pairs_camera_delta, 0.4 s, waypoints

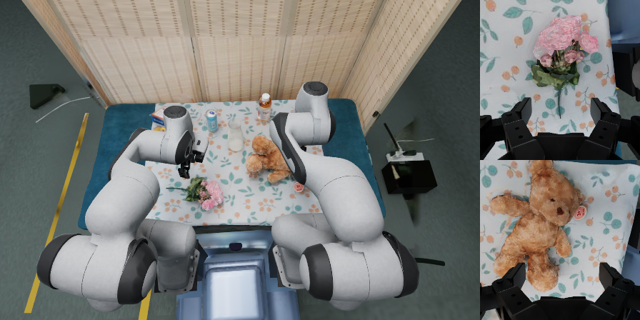R 215 -51 1040, 1 46 89, 6 89 -46, 85. L -205 34 1086, -2 56 83, -18 82 -55, 68. Camera 1200, -1 -48 -88

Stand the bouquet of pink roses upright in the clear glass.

L: position x=+14 y=+22 z=+35 rotation rx=-2.4 ry=+2.7 rz=+4.0 grip=+1
